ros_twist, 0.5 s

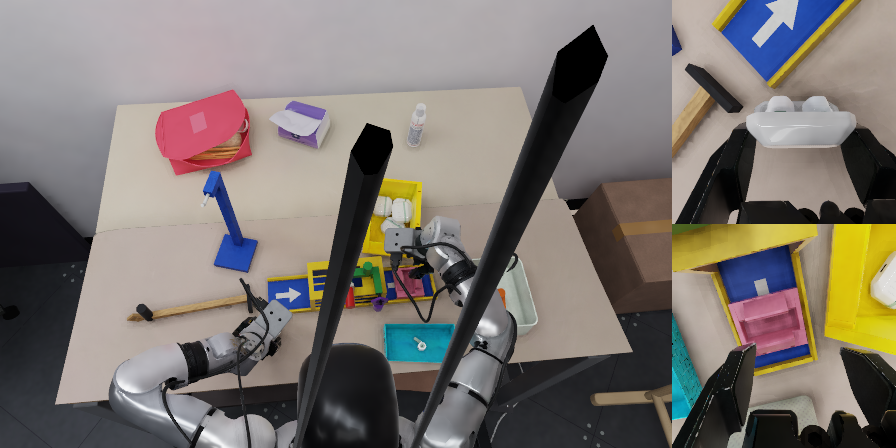R 371 -169 87, 13 11 -99, 98 -18 11, 57. L 254 142 40, 54 -17 -83, -62 -74 -25, 53. Camera -49 21 1004, 49 -3 -87, -5 -100 1

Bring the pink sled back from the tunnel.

right_twist: {linear: {x: -0.022, y: -0.006, z: -0.019}, angular: {x: -0.13, y: 0.14, z: 0.22}}
right_gripper: {position: 0.059}
left_twist: {linear: {x: -0.003, y: 0.004, z: 0.004}, angular: {x: -0.34, y: -0.46, z: 0.43}}
left_gripper: {position: 0.042}
